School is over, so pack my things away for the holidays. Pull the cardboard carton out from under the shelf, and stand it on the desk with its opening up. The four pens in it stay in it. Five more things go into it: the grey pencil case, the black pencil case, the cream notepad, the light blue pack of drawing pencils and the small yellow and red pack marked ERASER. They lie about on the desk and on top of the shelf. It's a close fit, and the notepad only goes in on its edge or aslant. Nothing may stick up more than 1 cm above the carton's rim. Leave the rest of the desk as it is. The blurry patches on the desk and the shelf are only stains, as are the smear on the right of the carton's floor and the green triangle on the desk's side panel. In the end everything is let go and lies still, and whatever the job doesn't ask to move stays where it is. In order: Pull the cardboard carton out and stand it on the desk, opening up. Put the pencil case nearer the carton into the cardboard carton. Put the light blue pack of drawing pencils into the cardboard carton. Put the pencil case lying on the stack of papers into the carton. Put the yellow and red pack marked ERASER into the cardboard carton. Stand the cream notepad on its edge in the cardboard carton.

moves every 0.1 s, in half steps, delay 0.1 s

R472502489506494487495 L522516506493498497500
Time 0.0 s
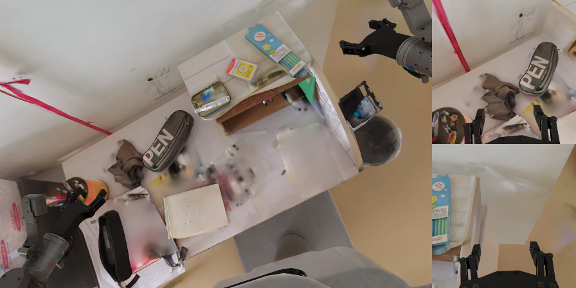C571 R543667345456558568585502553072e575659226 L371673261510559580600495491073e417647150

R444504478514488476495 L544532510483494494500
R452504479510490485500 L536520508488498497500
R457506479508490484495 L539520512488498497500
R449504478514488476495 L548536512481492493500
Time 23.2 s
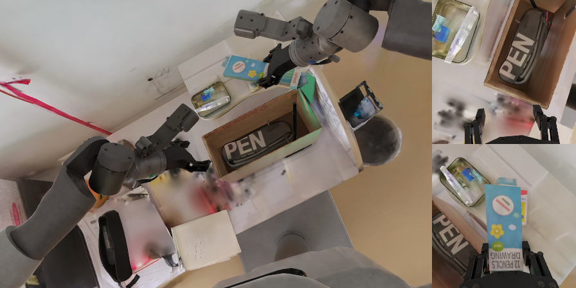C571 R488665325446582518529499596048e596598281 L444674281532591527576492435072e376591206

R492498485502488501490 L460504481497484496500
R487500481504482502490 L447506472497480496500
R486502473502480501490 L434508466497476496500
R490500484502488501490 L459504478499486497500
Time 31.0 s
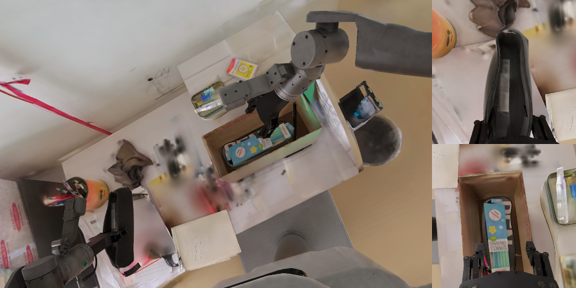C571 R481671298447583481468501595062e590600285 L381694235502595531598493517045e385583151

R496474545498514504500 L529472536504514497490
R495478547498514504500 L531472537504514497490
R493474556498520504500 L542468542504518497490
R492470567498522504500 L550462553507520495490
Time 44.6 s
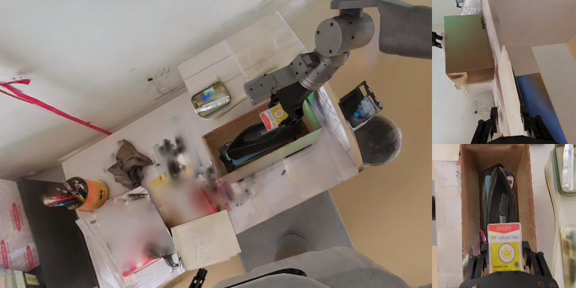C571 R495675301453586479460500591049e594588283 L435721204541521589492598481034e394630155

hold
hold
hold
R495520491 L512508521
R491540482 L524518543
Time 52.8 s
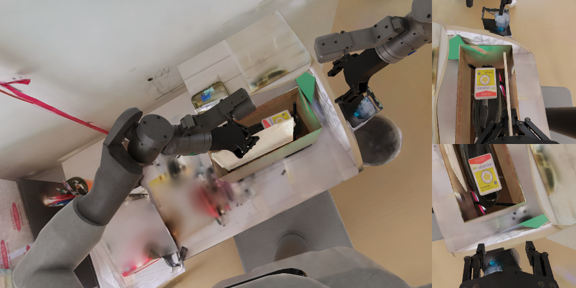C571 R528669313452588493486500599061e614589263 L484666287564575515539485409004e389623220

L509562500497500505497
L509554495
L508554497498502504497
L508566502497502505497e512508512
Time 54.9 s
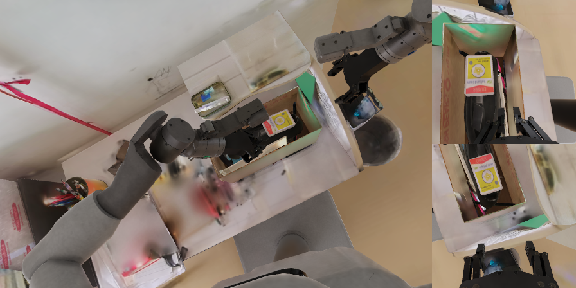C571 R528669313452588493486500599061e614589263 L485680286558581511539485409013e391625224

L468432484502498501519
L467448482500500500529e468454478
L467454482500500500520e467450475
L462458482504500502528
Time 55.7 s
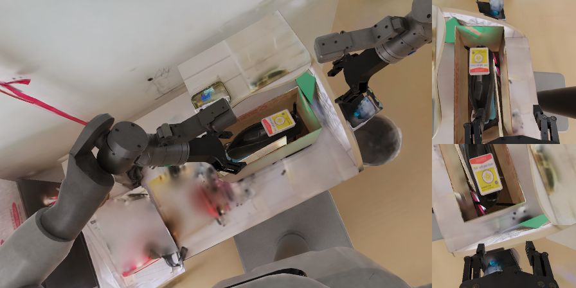C571 R528669313452588493486500599061e614589263 L474658279558581512540485409072e381611215

hold
hold
hold
hold
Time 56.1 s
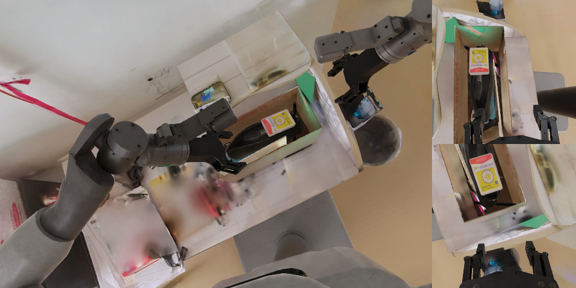C571 R528669313452588493486500599061e614589263 L474658279558581512540485409072e381611215

hold
hold
hold
hold
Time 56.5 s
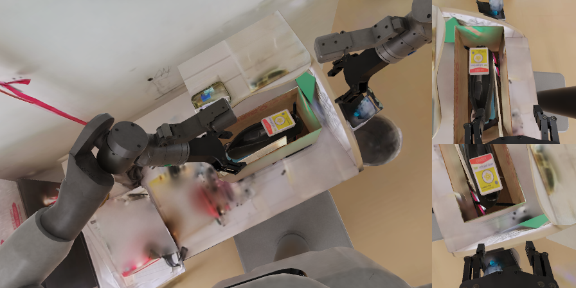C571 R528669313452588493486500599061e614589263 L474658279558581512539485409072e381611215

hold
hold
hold
hold
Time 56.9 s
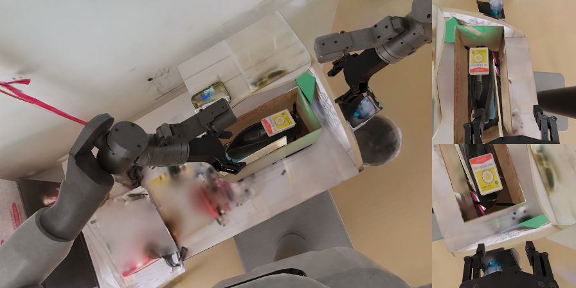C571 R528669313452588493486500599061e614589263 L473658279558581512540485409072e381611215

done
